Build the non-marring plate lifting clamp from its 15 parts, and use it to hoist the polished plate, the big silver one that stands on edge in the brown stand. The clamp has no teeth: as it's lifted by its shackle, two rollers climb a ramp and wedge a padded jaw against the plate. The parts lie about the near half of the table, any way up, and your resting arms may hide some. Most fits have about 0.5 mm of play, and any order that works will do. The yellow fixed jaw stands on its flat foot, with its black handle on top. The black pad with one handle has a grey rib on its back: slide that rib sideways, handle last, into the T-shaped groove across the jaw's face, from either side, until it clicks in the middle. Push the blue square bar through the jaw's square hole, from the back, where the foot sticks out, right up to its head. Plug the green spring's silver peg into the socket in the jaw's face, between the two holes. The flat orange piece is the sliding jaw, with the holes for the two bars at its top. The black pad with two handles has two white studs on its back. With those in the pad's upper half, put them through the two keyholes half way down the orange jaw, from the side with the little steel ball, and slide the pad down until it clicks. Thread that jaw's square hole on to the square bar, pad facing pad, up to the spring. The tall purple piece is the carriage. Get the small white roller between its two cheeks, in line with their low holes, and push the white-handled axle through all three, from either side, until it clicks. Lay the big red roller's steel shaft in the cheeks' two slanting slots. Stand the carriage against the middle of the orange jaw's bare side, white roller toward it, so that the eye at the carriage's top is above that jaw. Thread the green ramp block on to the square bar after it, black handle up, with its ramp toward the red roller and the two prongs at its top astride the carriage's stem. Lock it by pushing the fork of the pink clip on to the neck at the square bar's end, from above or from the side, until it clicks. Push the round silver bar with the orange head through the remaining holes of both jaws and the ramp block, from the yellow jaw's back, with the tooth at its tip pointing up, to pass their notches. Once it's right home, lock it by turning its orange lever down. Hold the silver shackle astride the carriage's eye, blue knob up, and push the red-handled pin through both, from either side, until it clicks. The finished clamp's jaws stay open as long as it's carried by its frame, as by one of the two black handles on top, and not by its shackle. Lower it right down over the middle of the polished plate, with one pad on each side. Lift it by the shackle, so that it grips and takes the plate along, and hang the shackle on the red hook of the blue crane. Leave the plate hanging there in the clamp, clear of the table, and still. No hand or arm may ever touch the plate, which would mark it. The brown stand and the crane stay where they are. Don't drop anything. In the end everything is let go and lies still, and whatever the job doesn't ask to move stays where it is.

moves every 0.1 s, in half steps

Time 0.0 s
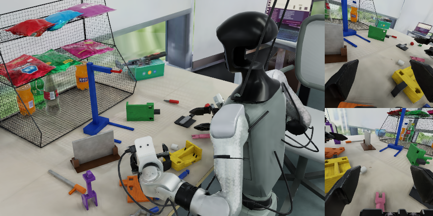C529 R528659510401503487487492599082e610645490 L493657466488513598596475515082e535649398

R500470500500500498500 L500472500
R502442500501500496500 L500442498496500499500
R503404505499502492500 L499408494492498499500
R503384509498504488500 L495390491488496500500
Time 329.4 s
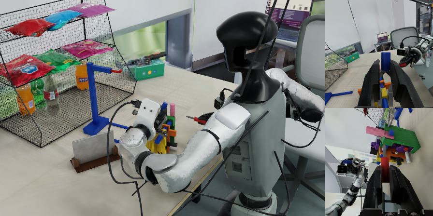C529 R532650496401506487503598522013e619635491 L503625473542486589590518460014e505623398

R457476451494494501490 L503464549521500483490
R451472448494496501490 L502462553523502481490
R450476454494496497490 L495476558518500476490
R453482465497496495490 L489486557516498472490
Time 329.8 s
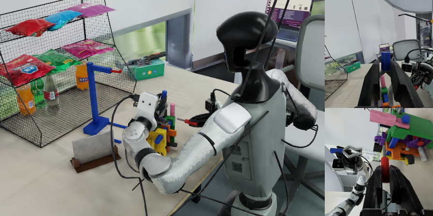C529 R523647489402507483503598519013e613642491 L503620482540469586592512462014e503630405

R461484474 L491490547514498476490
R473488480497498495490 L486500536507496479490
R480488487 L486504528507496481490
R481486491 L488506527507498483490
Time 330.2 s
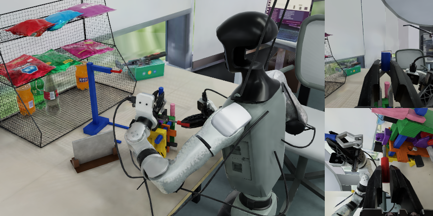C529 R518647486402510482506598520013e607647492 L500621489533460586594501465014e503636411

R485488492 L491504521506498485490
R489490494 L494498515505498491490
R495492495 L499500508505500495490
R498490498 L501504506
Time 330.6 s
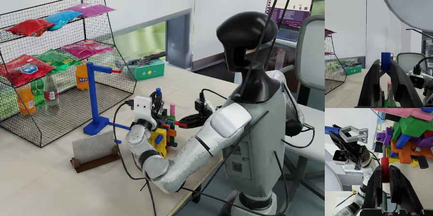C529 R516647485402510481507598519013e605648492 L499623492528457586594495467013e504638414

R500490498 L501504504505502497490
R500488498 L504506503
R500488498 L506504503
R500490498e498504488 L506498501
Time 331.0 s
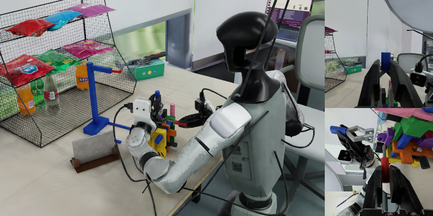C529 R516646485402509482506598519013e605648492 L498626492527456586594494467013e504640415

R500494498e498504490 L506494501
L508492501
L508492501
L508490501
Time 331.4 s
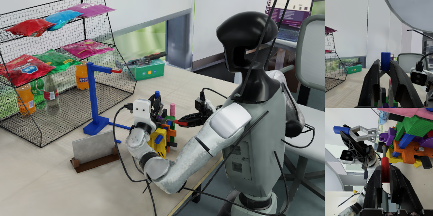C529 R516645485402509482505598518013e605649491 L498626492527456586594494467013e504640415

L508490501
L508490501
L504494501
L502496500
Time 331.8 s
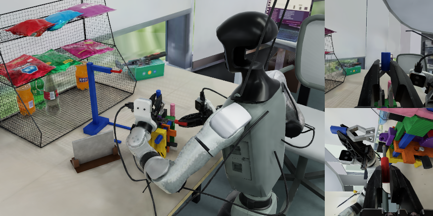C529 R516645485402509482505598518013e605649491 L499625492528455585594495466013e504640416

hold
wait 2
R500500502500498498490 L502502502495496503490
R497498504498496498490 L504506503491492509490
R495496503498492498490 L504510503491492509490
